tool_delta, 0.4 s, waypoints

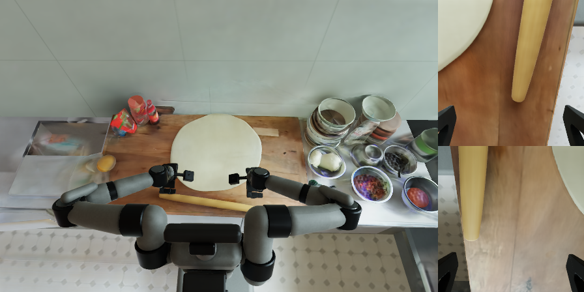R 137 1100 428, 0 100 -1, 3 1 100, 89. L -229 1089 445, -1 100 3, -1 3 -100, 89. Camera 1236, -1 86 51, 100 1 0

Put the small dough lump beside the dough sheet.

R475516500497496491457 L510502502500500500465
